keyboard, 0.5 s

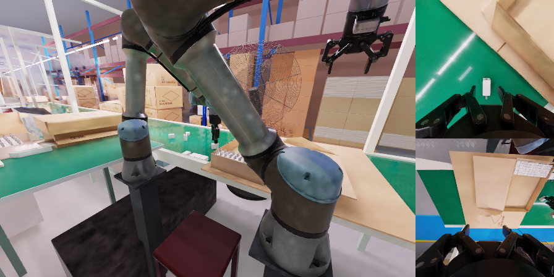R 460 -43 554, 26 88 39, -84 1 55, 87. L 44 326 924, 0 100 0, 15 0 -99, 60. Camera 380, 0 32 95, 100 1 0

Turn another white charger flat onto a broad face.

L> f13 x14
